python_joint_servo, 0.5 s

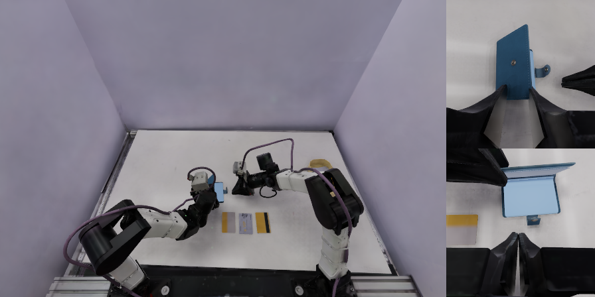R joints 23 114 64 0 -54 -43, 352 -19 49, 3 90 -44, 100 -4 -2, 0. L joints -46 94 33 31 -35 -36, 330 78 62, 91 -11 -40, 0 -96 28, 32. Camera -121 20 857, 66 1 -75, 0 -100 -1
right.servo_j([0.403, 1.987, 1.117, 0.004, -0.950, -0.742])
right.gripper.move(0.000)
left.servo_j([-0.806, 1.642, 0.579, 0.548, -0.617, -0.632])
left.gripper.move(0.032)

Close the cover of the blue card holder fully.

right.servo_j([0.403, 1.991, 1.126, -0.011, -0.951, -0.743])
left.servo_j([-0.802, 1.645, 0.578, 0.545, -0.609, -0.634])
left.gripper.move(0.009)
